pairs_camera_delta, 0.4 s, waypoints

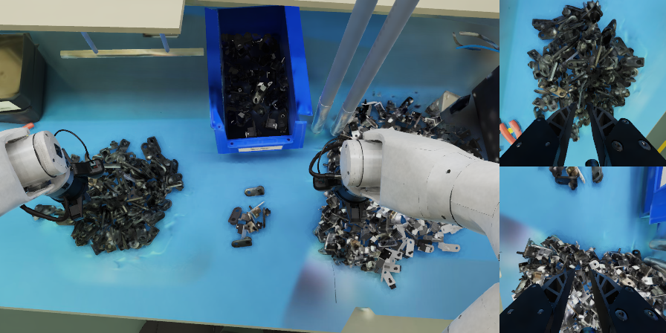R 210 64 889, 1 28 96, 0 -96 28, 26. L -361 58 888, 0 28 96, 35 90 -26, 18. Camera 974, 0 -29 -96

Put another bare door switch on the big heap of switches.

R: position x=-120 y=+4 z=+26 rotation rx=-0.4 ry=-7.5 rz=-24.4 grip=-10 | L: position x=+0 y=+1 z=+0 rotation rx=-0.3 ry=-0.1 rz=+0.0 grip=+1
